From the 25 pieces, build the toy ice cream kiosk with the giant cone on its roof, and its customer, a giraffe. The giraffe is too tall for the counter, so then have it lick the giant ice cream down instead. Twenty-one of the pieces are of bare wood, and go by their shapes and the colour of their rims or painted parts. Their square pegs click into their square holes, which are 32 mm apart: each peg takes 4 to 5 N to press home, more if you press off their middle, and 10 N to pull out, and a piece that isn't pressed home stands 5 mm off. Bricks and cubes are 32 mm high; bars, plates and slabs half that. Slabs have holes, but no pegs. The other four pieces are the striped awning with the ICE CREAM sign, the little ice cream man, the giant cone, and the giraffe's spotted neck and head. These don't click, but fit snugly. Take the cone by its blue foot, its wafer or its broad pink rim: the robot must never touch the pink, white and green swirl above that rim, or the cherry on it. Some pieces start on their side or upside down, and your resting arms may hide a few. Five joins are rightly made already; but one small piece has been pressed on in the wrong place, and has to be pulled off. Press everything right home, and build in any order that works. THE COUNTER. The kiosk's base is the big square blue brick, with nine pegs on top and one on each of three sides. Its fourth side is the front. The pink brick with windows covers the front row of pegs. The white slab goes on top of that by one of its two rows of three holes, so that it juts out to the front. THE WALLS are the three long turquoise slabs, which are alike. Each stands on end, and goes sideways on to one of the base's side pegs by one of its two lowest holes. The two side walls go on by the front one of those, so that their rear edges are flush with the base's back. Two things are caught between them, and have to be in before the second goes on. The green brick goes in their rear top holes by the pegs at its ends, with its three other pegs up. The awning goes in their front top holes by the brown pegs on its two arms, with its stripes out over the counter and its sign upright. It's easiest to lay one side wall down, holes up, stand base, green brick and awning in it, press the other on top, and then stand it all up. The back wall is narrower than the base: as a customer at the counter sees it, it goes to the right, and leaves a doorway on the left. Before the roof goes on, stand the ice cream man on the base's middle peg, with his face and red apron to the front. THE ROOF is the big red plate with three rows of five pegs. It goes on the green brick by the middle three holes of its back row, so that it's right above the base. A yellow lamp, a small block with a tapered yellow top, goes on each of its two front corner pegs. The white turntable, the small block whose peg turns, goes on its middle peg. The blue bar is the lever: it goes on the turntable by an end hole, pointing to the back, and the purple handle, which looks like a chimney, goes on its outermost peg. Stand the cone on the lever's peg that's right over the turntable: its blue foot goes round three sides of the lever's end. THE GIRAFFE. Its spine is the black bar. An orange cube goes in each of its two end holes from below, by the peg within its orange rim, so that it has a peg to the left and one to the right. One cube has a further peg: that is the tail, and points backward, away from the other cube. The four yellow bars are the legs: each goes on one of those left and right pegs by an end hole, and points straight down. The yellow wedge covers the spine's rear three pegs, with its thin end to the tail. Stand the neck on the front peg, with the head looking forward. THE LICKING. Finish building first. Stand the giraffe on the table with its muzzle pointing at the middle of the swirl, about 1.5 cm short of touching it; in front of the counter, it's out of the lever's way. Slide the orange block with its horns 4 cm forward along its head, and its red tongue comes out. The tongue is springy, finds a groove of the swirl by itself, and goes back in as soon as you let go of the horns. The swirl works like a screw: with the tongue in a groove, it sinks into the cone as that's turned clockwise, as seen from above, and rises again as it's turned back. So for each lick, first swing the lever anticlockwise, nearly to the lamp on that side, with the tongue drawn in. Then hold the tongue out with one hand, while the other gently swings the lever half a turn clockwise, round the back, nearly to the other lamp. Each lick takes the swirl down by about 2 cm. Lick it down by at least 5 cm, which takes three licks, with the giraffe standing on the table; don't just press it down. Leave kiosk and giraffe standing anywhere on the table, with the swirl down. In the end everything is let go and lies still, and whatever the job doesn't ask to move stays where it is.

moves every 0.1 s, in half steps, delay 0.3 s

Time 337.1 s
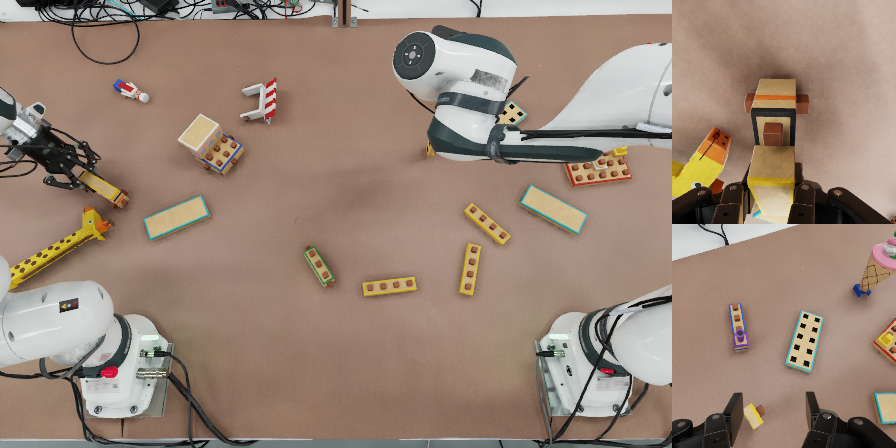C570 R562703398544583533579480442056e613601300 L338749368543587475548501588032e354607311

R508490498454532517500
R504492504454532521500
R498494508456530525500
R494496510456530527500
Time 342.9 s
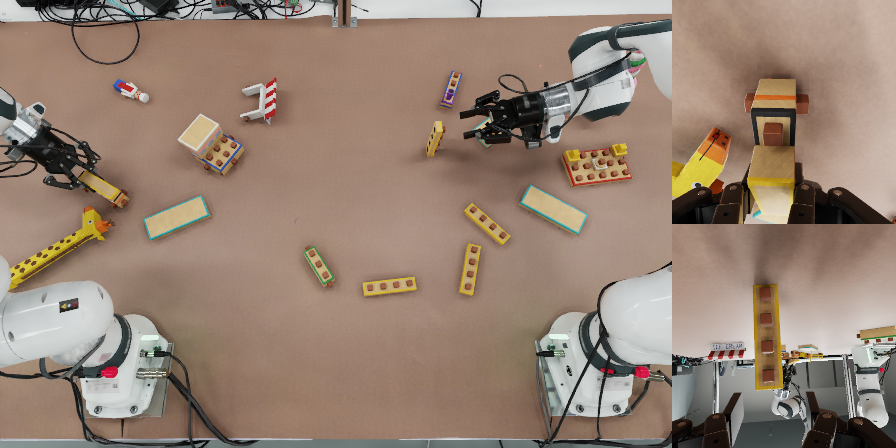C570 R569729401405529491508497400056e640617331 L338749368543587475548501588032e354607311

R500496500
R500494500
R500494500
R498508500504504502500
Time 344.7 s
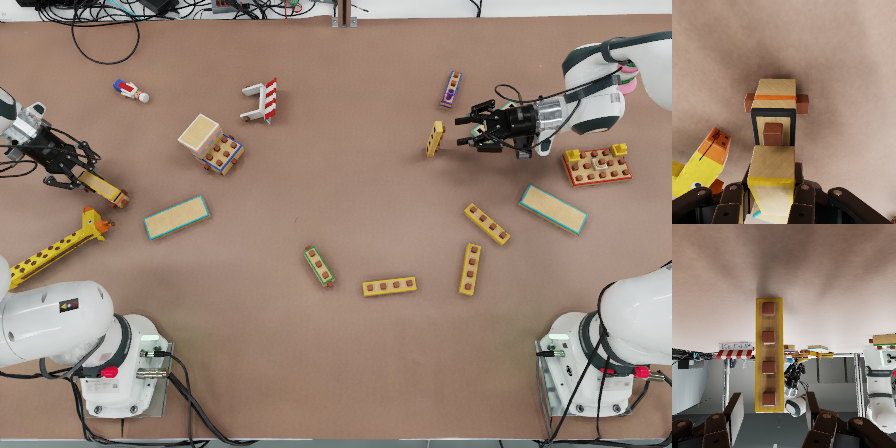C570 R566735400403526497503500400056e641620334 L338749368543587475548501588032e354607311

R496506512
R496506512
R494506510
R494506506
R496504502
R496502500
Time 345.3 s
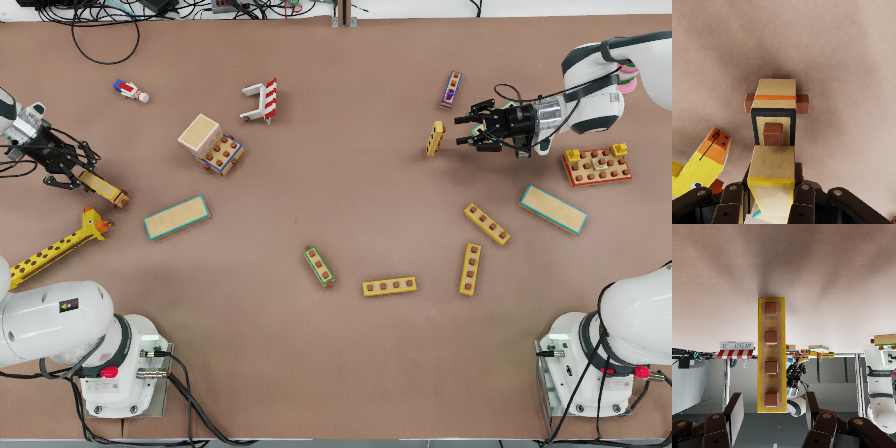C570 R566736401403525497503500400056e641620334 L338749368543587475548501588032e354607311

hold
hold
hold
hold
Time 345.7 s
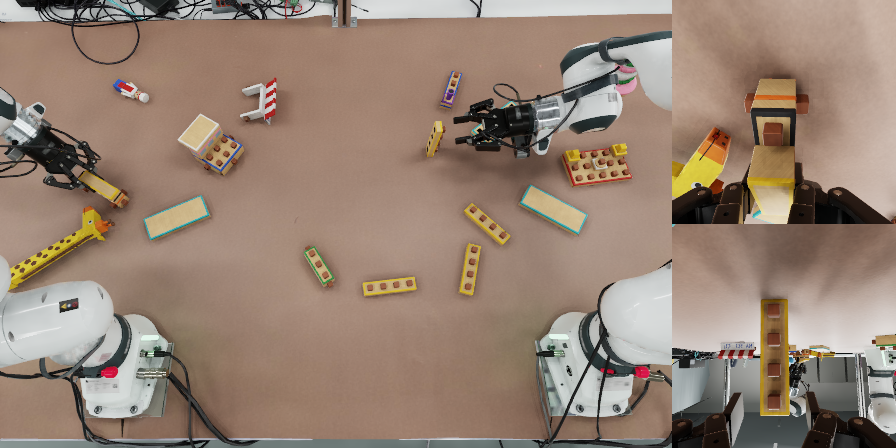C570 R565736401403525497503500400056e641621335 L338749368543587475548501588032e354607311

hold
hold
hold
R504500500
hold
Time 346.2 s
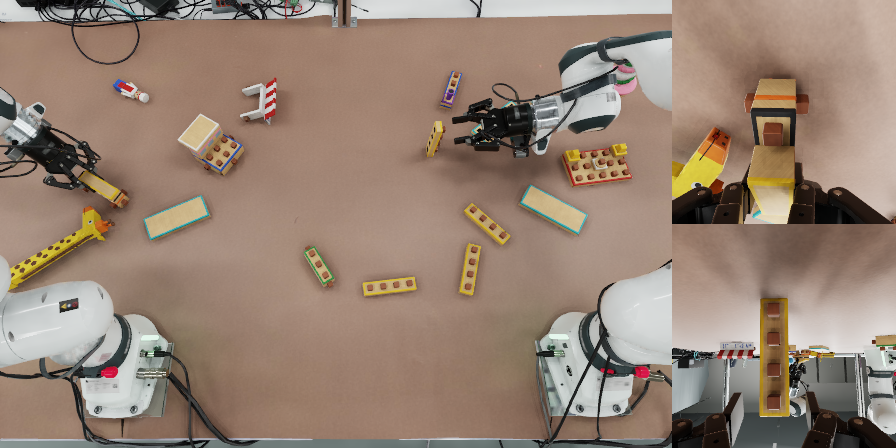C570 R565736401403525497504500400056e640621335 L338749368543587475548501588032e354607311

hold
hold
hold
hold
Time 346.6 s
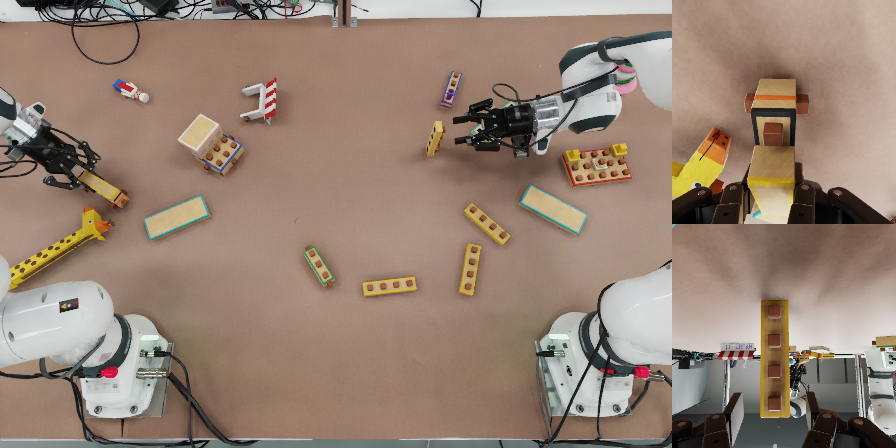C570 R565736401403526497503500400056e640621335 L338749368543587475548501588032e354607311

R486502502
R472506504500496500500
R474506502
R468512501
R470514504
R472516504
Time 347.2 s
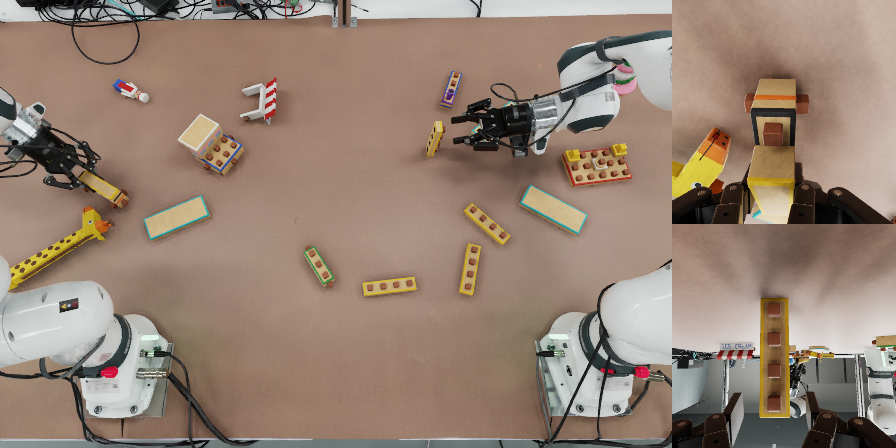C570 R563736401403526496505501400056e639621335 L338749368543587475548501588032e354607311

R474516504
R476514504
R478512504
R478512504
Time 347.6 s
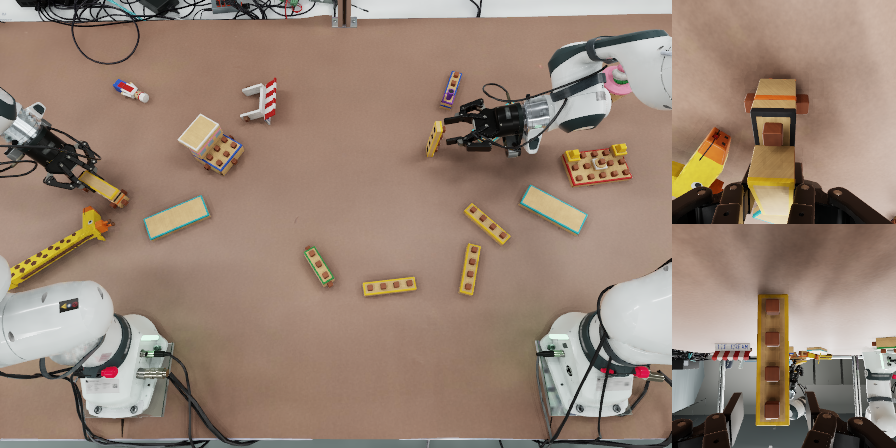C570 R559737401404526495506501400056e637621336 L338749368543587475548501588032e354607311

R480512504
R484510504
R486508504
R490508504
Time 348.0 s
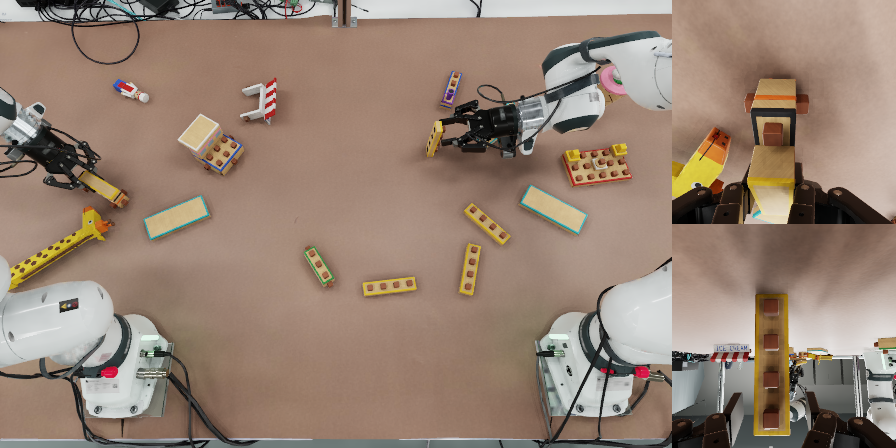C570 R556738401404526495505500400056e636622336 L338749368543587475548501588032e354607311

R494506504
R494506504
R496506504
R496506504
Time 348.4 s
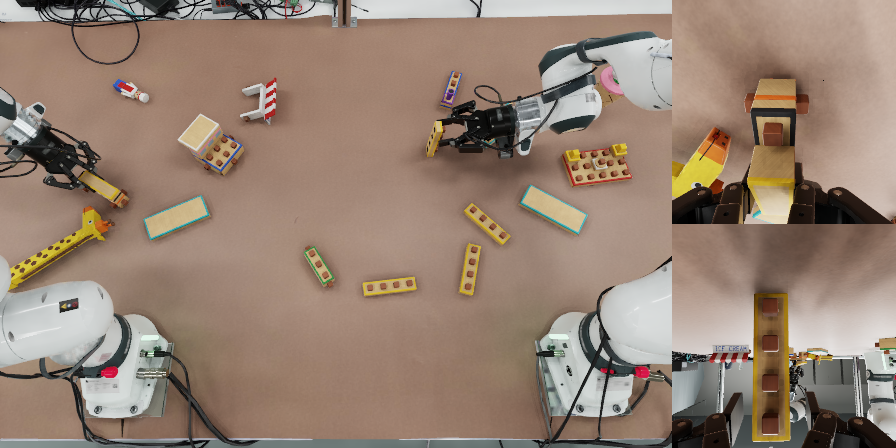C570 R555738401404526495506500400056e636623337 L338749368543587475548501588032e354607311

R496506504
R496506504
R498504504
hold
R502498502500502502490
R502498502500502502490
R504498502500500502491
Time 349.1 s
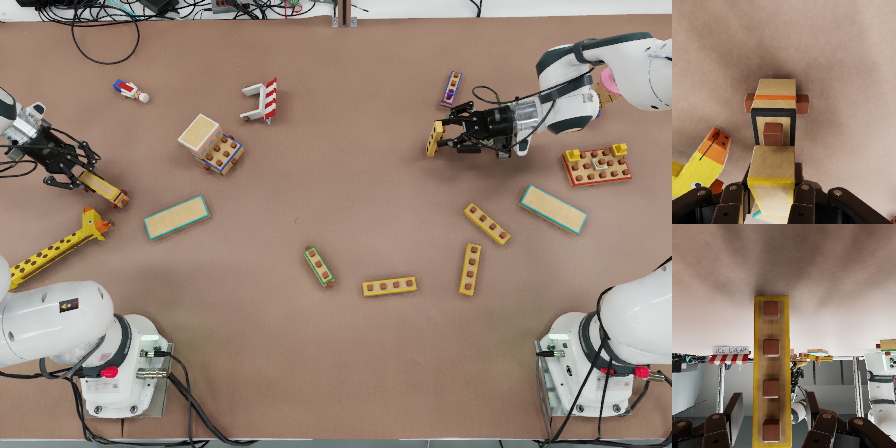C570 R554739401404526495506500400056e636623337 L338749368543587475548501588032e354607311

R504498500
R504498500
R504498500
R504496498
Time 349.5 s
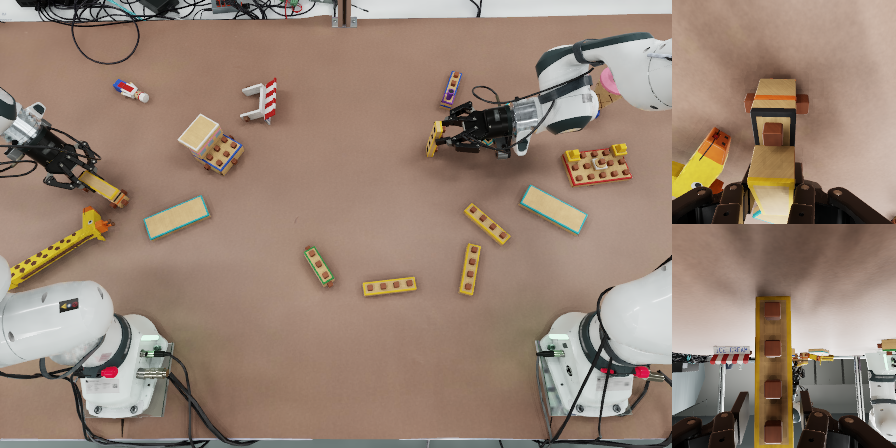C570 R554739401404526495505500400046e636624337 L338749368543587475548501588032e354607311

R504496498
R504496498
R504496498
R504496498500500500460
R504498498500500500460
R504498496500500500460
R502498496500500500469
R502498494500500500469
R502500494500500500469
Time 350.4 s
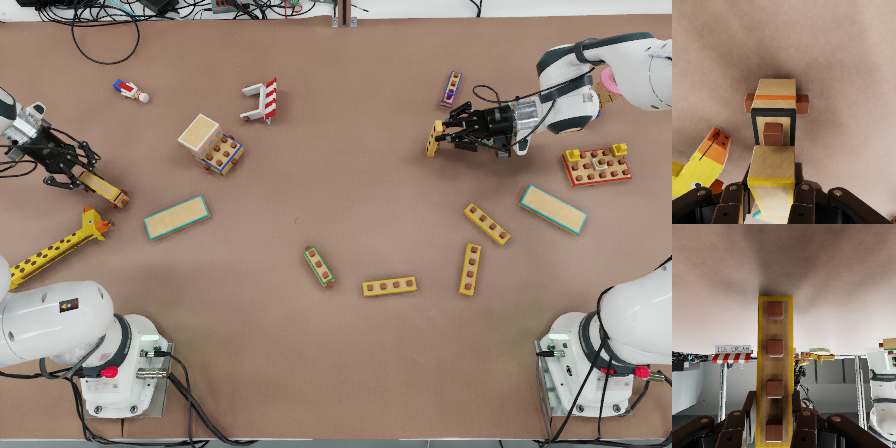C570 R555739402403526496505500400031e636624337 L338749368543587475548501588032e354607311

R502500494
R502500494
R502500494
R502498494
R502498494
R500500494
R500500494
R500500494
R500500494
R502500494
R502500494
R502498496
R502498496
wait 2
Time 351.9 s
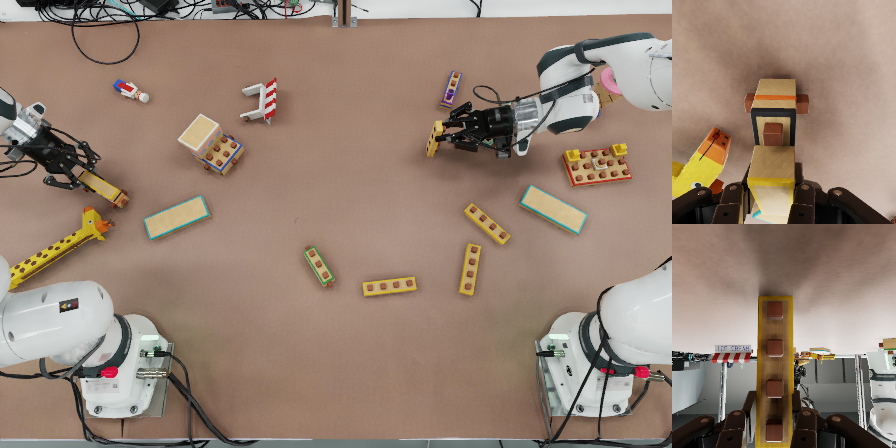C570 R555739401403525496505500400031e636624337 L338749368543587475548501588032e354607311

hold
hold
hold
hold
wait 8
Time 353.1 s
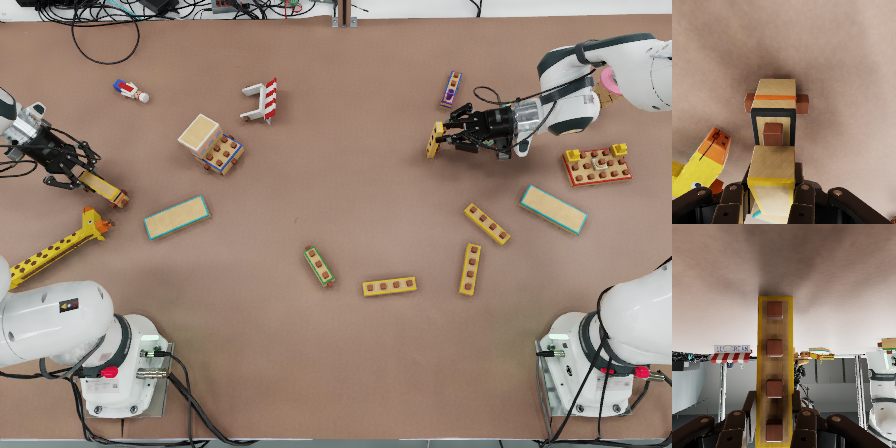C570 R555739401403526496505500400031e637623337 L338749368543587475548501588032e354607311

R498488504 L500486502
R498476502 L502474502
R488454500500498498490 L520456516502502498490
R476434496498496494490 L540440527502504498490
R460422489496494488490 L563440535502508498490
R450420485496490482490 L579444543502510498490
R442424479496488476490 L587452545500508498490
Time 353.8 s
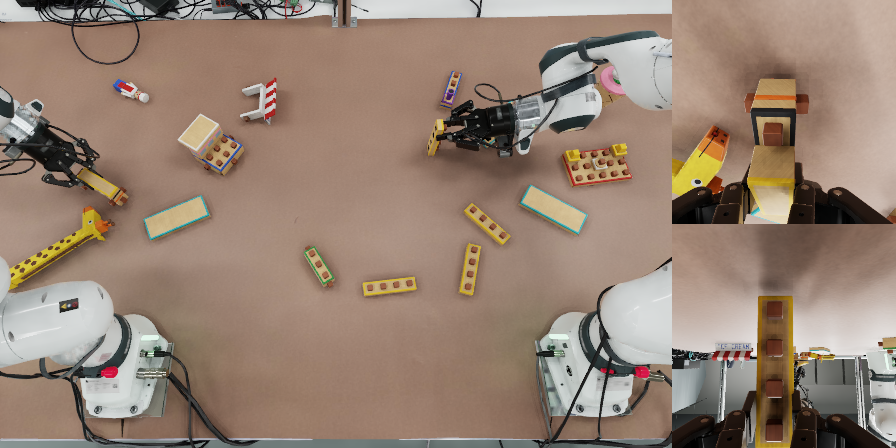C570 R554735402404526496505502400031e636620334 L339746369543587477549499587032e355606309

R456448479496490480490 L566468531
R456454479496490480490 L566472527498504498490
R458456481496490480490 L568470525498504498490
R452452483494488478490 L580466529500506498490
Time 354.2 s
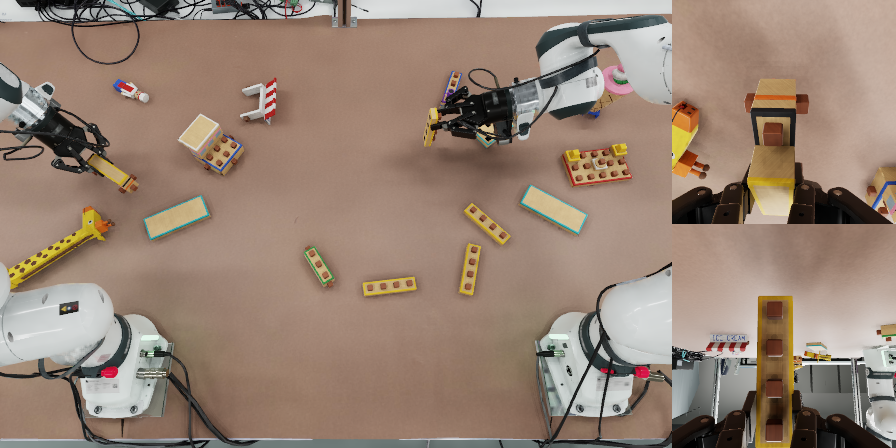C570 R547723401406533492509502400031e632613327 L350739376543588477554496584032e358603306

R460462489496490482490 L566470523
R456454491496490482490 L570468523498504498490
R452450495496490480490 L574468523498504498490
R446444495496490478490 L582466525500506496490
